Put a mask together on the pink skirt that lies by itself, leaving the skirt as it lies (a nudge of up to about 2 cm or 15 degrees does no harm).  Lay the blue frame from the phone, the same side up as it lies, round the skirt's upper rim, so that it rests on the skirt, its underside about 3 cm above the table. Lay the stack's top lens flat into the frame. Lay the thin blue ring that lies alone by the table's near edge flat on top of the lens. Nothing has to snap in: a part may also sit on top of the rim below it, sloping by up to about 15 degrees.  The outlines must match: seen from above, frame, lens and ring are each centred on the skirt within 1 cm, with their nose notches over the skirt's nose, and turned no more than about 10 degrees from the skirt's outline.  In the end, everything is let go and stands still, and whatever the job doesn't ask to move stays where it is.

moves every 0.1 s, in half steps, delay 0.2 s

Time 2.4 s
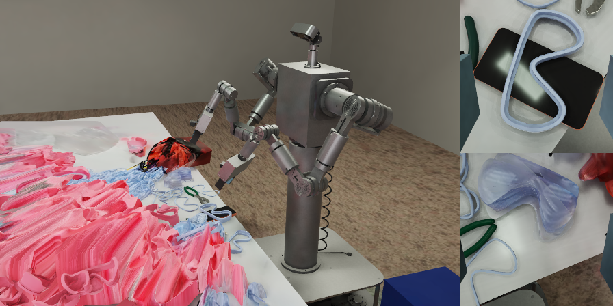C521 R458670749453588503506500600061e512663766 L491687659453583531555500583054e565667610

hold
hold
hold
L496508499501502503500
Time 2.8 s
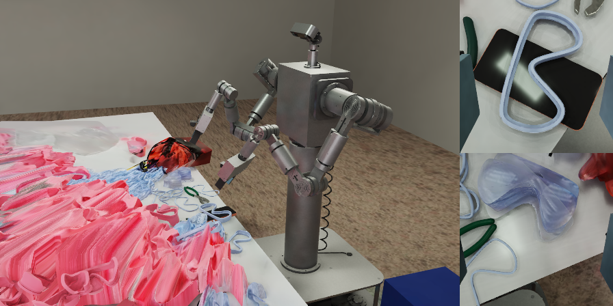C521 R458670749453588503506500600061e511663767 L492687659453583531556500583054e566667609

L493518496501504503500
L489542490503508503488
L482558485506512506488
L476580477506514508483
L471594473507516511487
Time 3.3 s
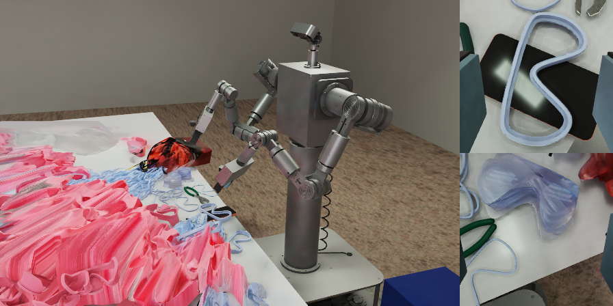C521 R458670749453588503506500600061e511663767 L489692659452580536560500580046e569669606

L479588476506514506488
L486576480505510504492
L491550490
L497532495
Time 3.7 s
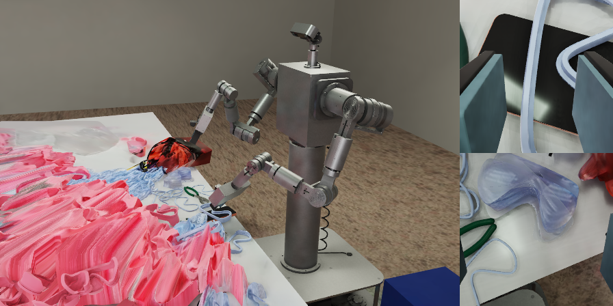C521 R458670749453588503506500600061e511663767 L484710655452575545569500573028e575672599

L500514500
L500504500
hold
hold
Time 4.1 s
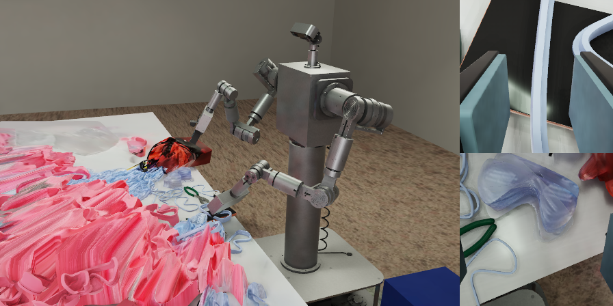C521 R458670749453588503506500600061e511663767 L483715654452574546570500572026e576672598

L501506498500500500495
L501510496500500500495
L501510498500500500493
L500510500500500500495
L500504500500500500490
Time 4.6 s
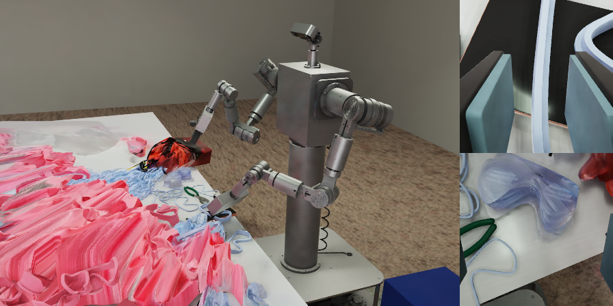C521 R458670749453588503506500600061e511663767 L483716654452574546570500572021e577672598

L501502498500500500491
L500500500500500500493
L500500500500500500495
L500500500500500500495
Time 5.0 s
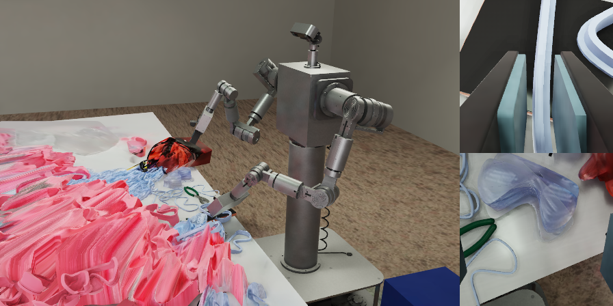C521 R458670749453588503506500600061e511663767 L483717654452574546570500572009e577672598

hold
hold
hold
hold
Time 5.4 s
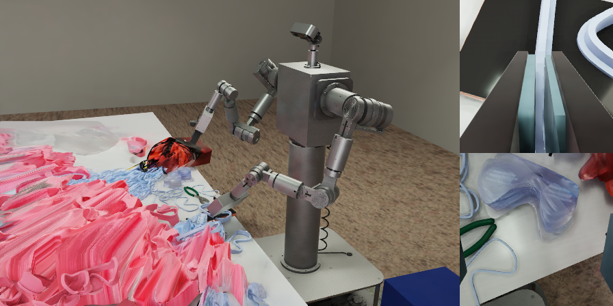C521 R458670749453588503506500600061e512663767 L483717654452574546570500572003e577672598

L500500500500500500505
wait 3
R499508502501502503500 L500488500
R497514503503504505500 L500476500
R492530510502508513500 L496448499
R491542514504512520500e534540554 L492424499500498500500
R491558520506516525504e548546569 L459422497501486503500
R485568525507518530500 L430432493501478503500
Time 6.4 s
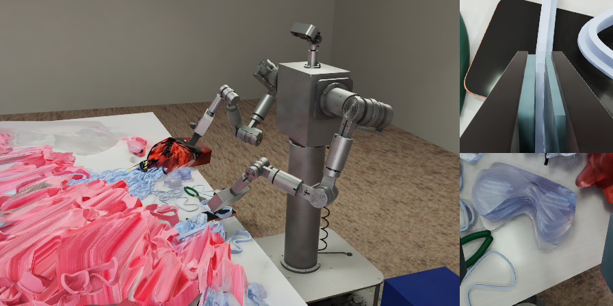C521 R457673750448585505510500600061e514666769 L483713653452575546570500572003e576671597

R490564522506516525500 L406460491500470500500
R494554519506514521500 L390486488500464500500
R496536511504508514500 L389496490500466500500
R499524508504504508500 L389498490500468500500
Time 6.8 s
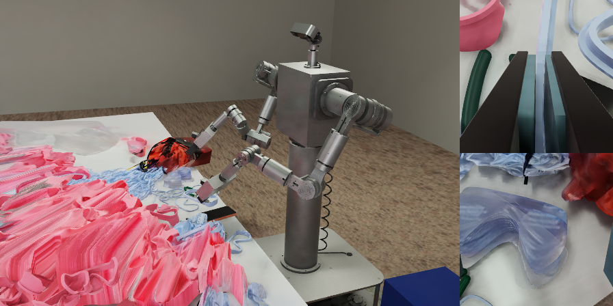C521 R454686754431571516524501597064e526675783 L467699651444574536555500584003e564665604

R499510504 L403508493500478500500e435434522
R501504503e490498509 L418516493500486500500e438428509
Re487496508 L444516490497494501500
L467510497
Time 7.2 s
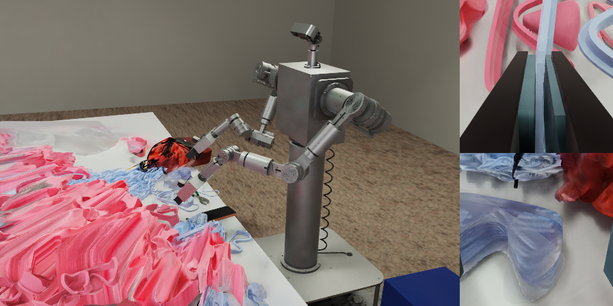C521 R453690755428567520527500596064e530677787 L445701649438574525536500593003e552654613

L485506499
Le494490494
Le497494490
hold
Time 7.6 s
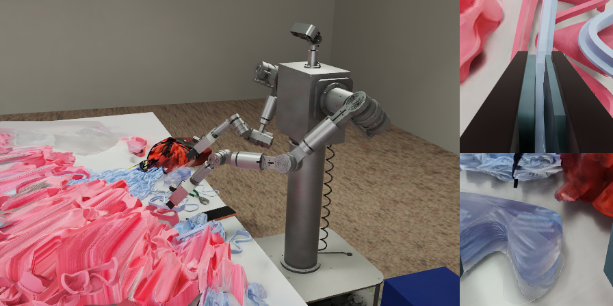C521 R453690755428567520526500596064e529677788 L439704648437574523535500594003e546647614

hold
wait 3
L490500492
L477500486500502500500
L472506484
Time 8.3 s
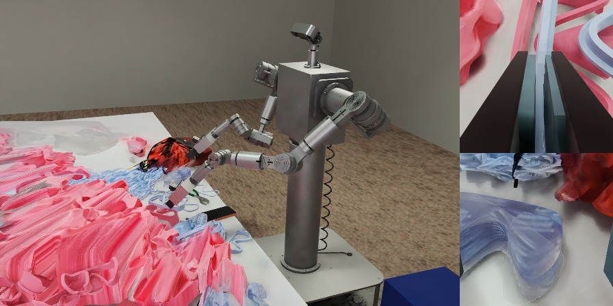C521 R453690755428567520526500596064e529677788 L439703648437574523535500594003e545645614

L472512484500504500500
L484518490e471440524
L493516496
L499516497e495486513
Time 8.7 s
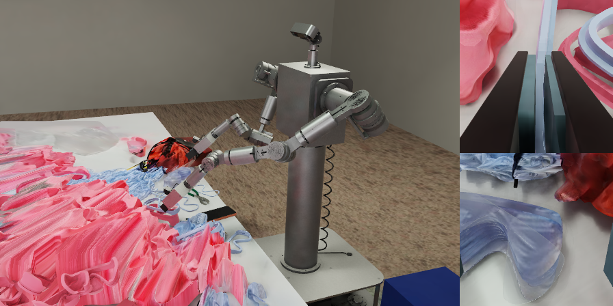C521 R453690755428567520526500596064e529677788 L433706645438574525537500593003e540635617

L500514500
L498510499
L498504499
hold
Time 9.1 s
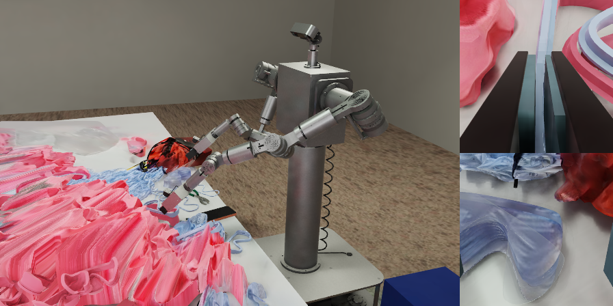C521 R453690755428567520526500596064e529677788 L433708645437573525537501593003e538630620

hold
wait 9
L500500500500500500514
L500500500500500500511
hold
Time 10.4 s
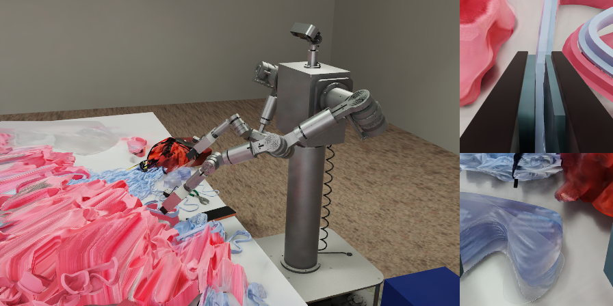C521 R453690755428567520526500596064e529677788 L433708645437573525537501593006e538631620

hold
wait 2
L505490497
L510482497
L523460493e541574417
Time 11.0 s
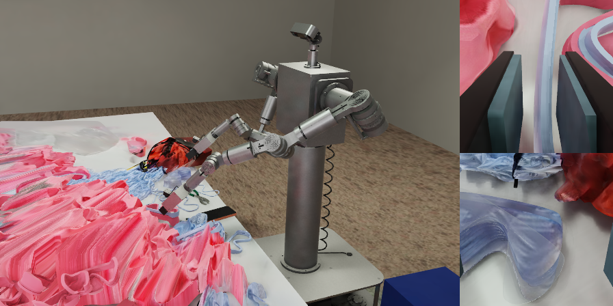C521 R453690755428567520526500596064e529677788 L433708645437574525537501593014e539632618

L537446491501498504500
L547426497503494510512
L559414505504492514512
L566408510507490517517
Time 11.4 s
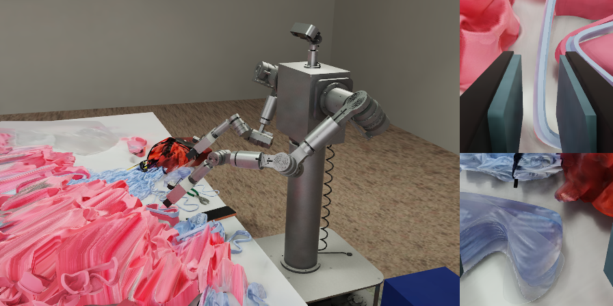C521 R453690755428567520526500596064e529677788 L439697644435572524535501594018e546645605

L569410513506490519513e557566500
L567410514506490519517e550560521
L566412518509490518512
L556424515506492515512
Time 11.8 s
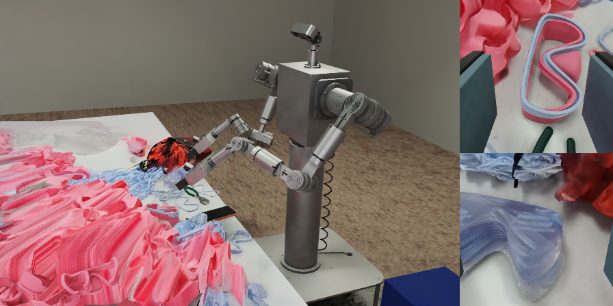C521 R453690755428567520526500596064e529677788 L453678646425562521528502596042e556657599

L546440514505494510507
L528460510504496508505e514518532
L517474506e512516532
L509490503
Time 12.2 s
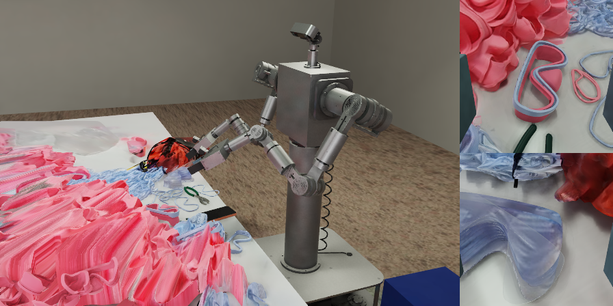C521 R453690755428567520526500596064e529677788 L464663648418554518522501598057e561663602

L502496501
hold
hold
L491508501
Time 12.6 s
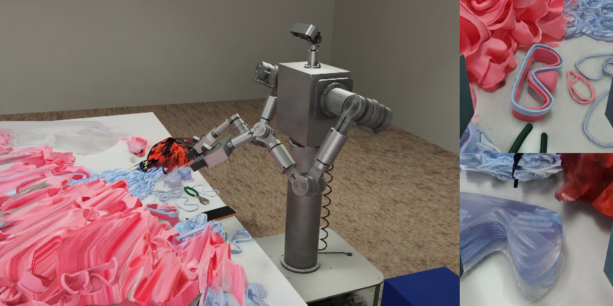C521 R453690755428567520526500596064e529677788 L465661649417553518522500598059e563665606

L485518501
L465540497500504500492
L449556495500506500492
L432578489498506499485
L420590492499508497488
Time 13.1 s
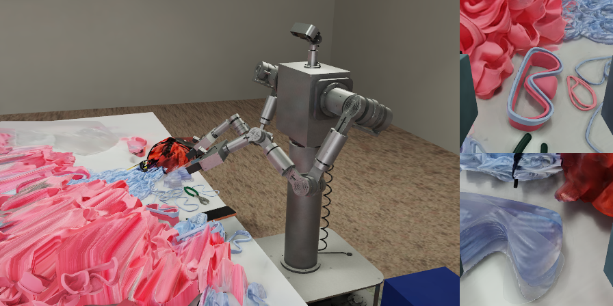C521 R453690755428567520526500596064e529677788 L460666649417552521524500597054e562664605

L417596491499508497483
L412594491498508499487
L420588492499508497486
L429578493499506497489
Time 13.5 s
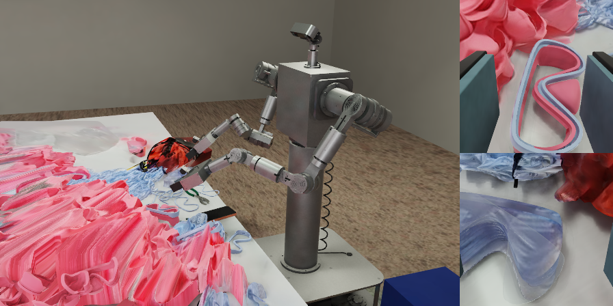C521 R453690755428567520526500596064e529677788 L445683648419553525529500596036e560661604

L455568495500504500493
L480562497
L494546498
L500530500
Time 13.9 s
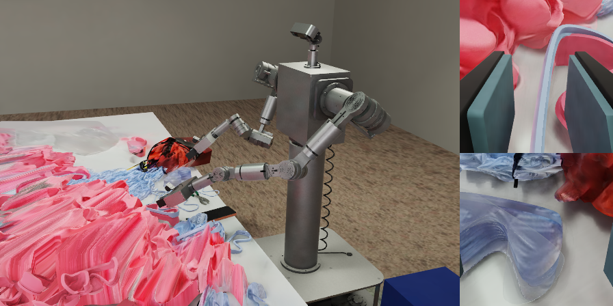C521 R453690755428567520526500596064e529677788 L430702647420553529535501594021e549651610

L499512502
hold
hold
hold
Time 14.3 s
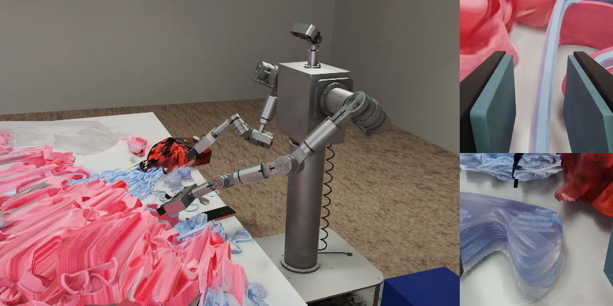C521 R453690755428567520526500596064e529677788 L430708647421554529534500594021e547648614

hold
L497500495
L493500489
L494500487
L494500487
L494500492
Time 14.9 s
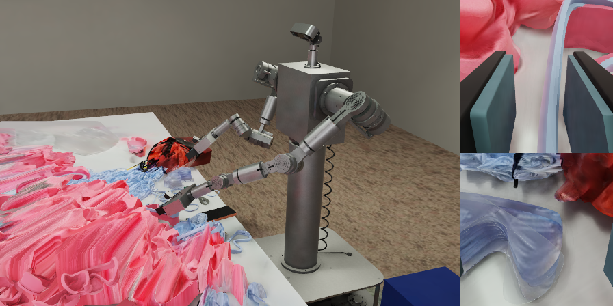C521 R453690755428567520526500596064e529677788 L429708646421553529534500594021e546647614

L496498492
L499498496
hold
hold
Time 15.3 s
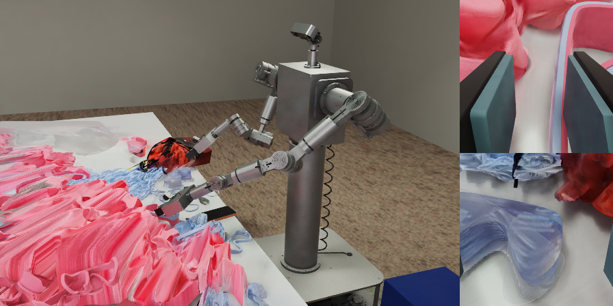C521 R453690755428567520526500596064e529677788 L429708644421554529534500594021e544644614

hold
hold
L499490502
L499478502
L512454502
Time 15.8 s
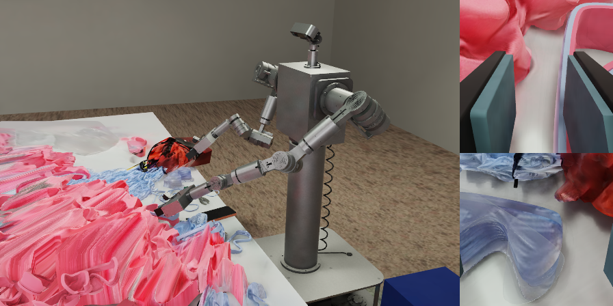C521 R453690755428567520526500596064e529677788 L428707644421554529535501594021e545645613

L522436503500498500500
L549422504500494500511
L571414507500492500511
L583412509501492503515
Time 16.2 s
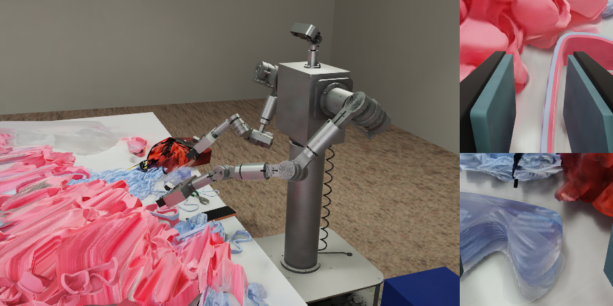C521 R453690755428567520526500596064e529677788 L432696645421554527533501594024e550652606

L587412513501492503511
L585414512501492503514
L582414513501492503510
L570428511502494501510
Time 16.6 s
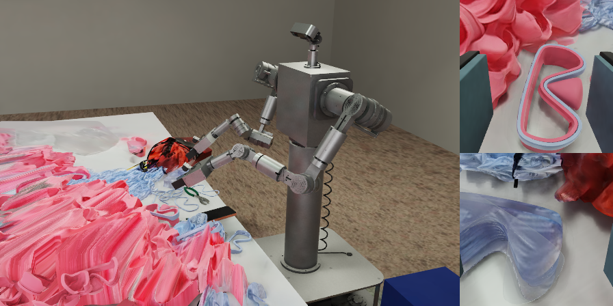C521 R453690755428567520526500596064e529677788 L449677646418553522527501596044e560661602

L557440511502496501507
L538458507499496502505e506510527
L521474505e506510527
L511490504
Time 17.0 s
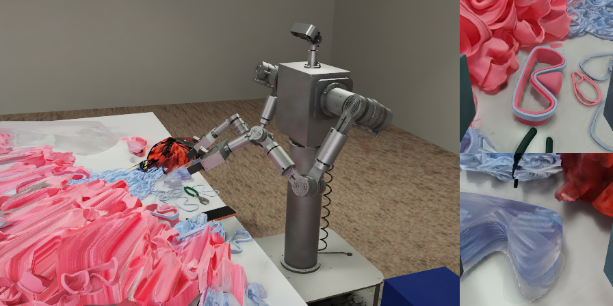C521 R453690755428567520526500596064e529677788 L463663648417553518522501598058e562664603

hold
hold
hold
R494514500
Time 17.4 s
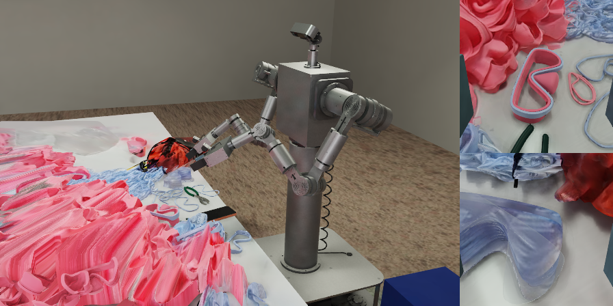C521 R453690755428567520526500596064e529677788 L465661649417553518521501598059e563665606

R489526502
R483550507
R476570509
R487558508
R496538505
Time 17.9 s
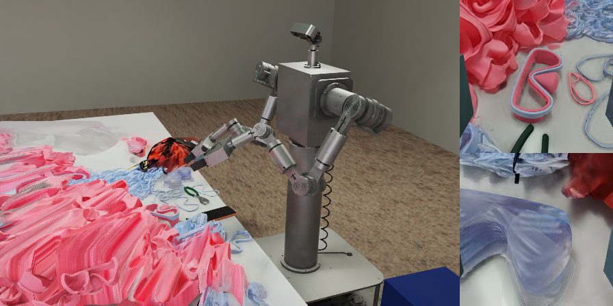C521 R450698755428566519526501597064e530677791 L465661649417553518521501598059e563665606

R499520502
R500506500
R500500500
hold
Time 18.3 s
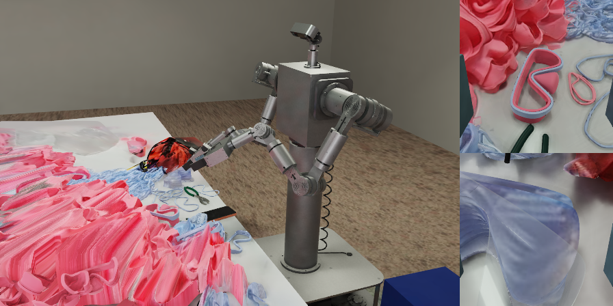C521 R449705757428567520527500596064e531678793 L465661649417553518521501598059e563665606

R502506501
R502512501
R500512500
R500512500
R500506500500500500495
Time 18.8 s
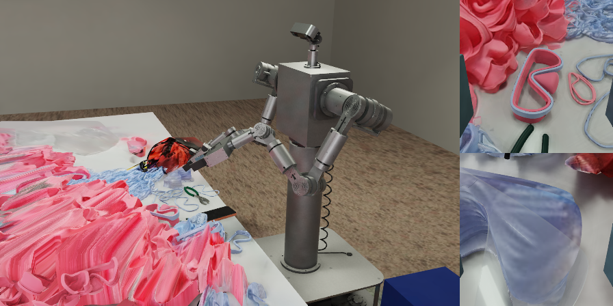C521 R449706756428567519526501596064e532678794 L465661649417553518521501598059e563665606

R502502501500500500495
R500500500500500500494
R500500500500500500494
R500500500500500500494
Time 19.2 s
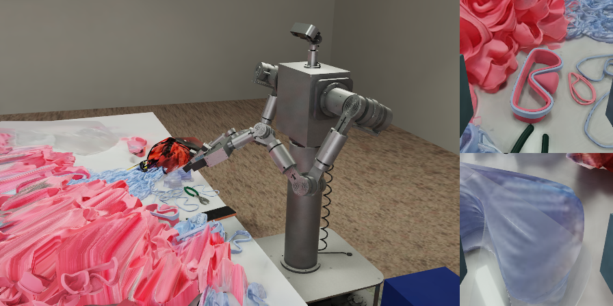C521 R449707756428567519526500596059e532678794 L465661649417553518521501598059e563665606

R500500500500500500494
R500500500500500500494
R500500500500500500494
R500500500500500500494
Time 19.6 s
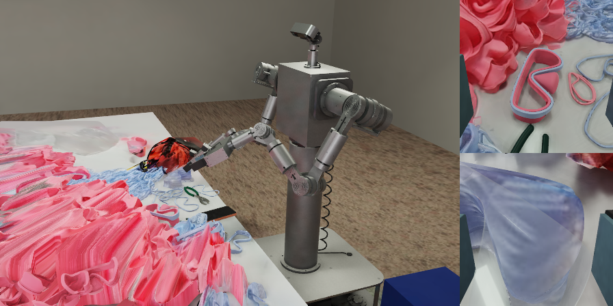C521 R449707756428567519526500596052e532678794 L465661649417553518521501598059e563665606

R499500502500500500494
R500500500500500500494
R500500500500500500495
R500500500500500500495
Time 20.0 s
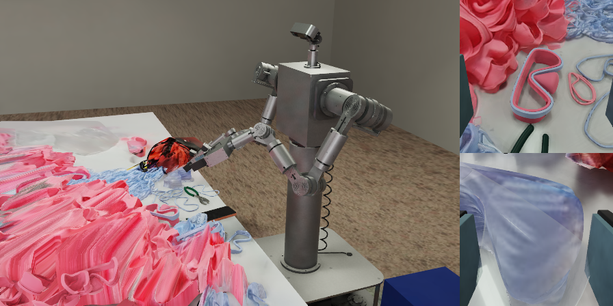C521 R449707757428567519526500596046e532678794 L465661649417553518521501598059e563665606

R500500500500500500507
hold
hold
hold
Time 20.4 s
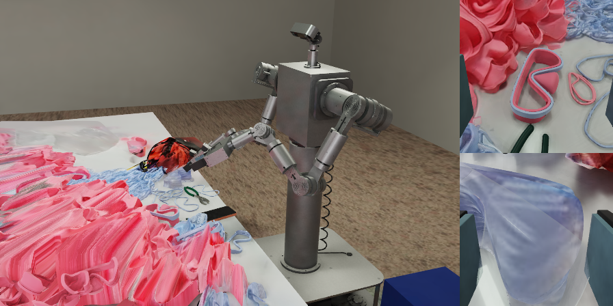C521 R449707757428567519526500596046e532678794 L465661649417553518521501598059e563665606

R500490500500498500500
R498478499500496500500
R492482499500480500500
R486492497500464500500
R482498502500450500500
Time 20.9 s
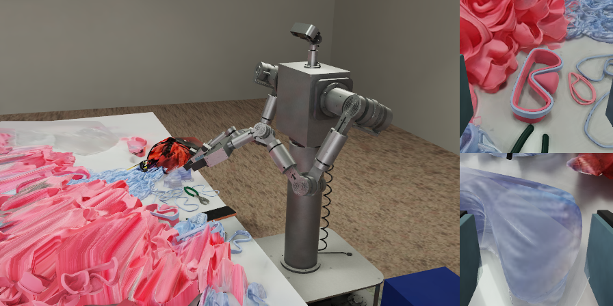C521 R449705756427567516522500598046e531678797 L465661649417553518521501598059e563665606

R478498501500438500500
R477496505502436501500
R477496507501438503500
R474496508501438503500e470440608
